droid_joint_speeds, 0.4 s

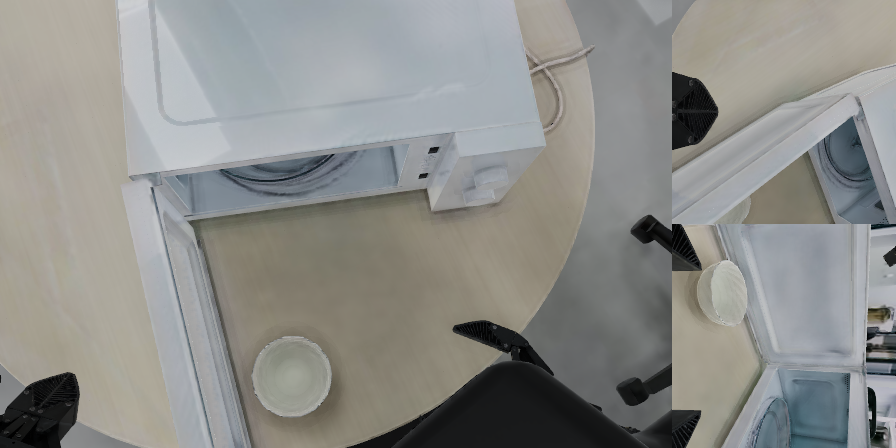R joints 66 -9 5 -108 8 -41 17, 144 -95 103, 81 55 -21, 56 -83 1, 108. L joints 10 82 32 -144 109 76 12, 314 223 297, 36 -38 -85, -74 -67 -2, 0. Camera 176 13 979, 19 -12 -97, -55 -84 0

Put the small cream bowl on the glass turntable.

[-0.17, -0.02, 0.31, 0.18, 0.26, -0.02, -0.35, 0.00, 0.00, 0.03, 0.03, -0.09, 0.15, 0.02, 0.08, 1.00]
